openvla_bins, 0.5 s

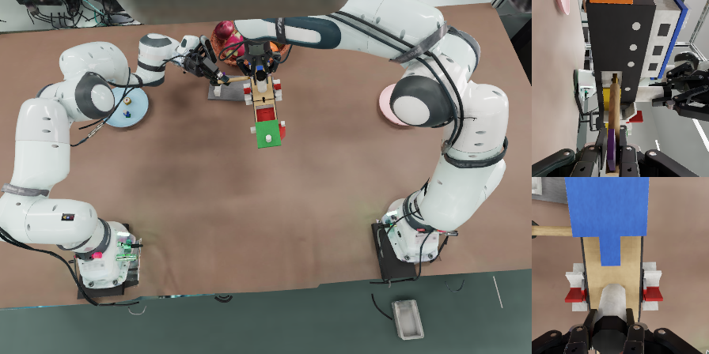R -14 -309 996, 9 55 83, 99 -12 -2, 31. L -144 -344 1113, 80 52 -31, -11 -39 -91, 13. Camera 1121, -1 -34 -94

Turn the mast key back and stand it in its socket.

128 128 128 128 128 128 0 128 128 128 129 128 129 0
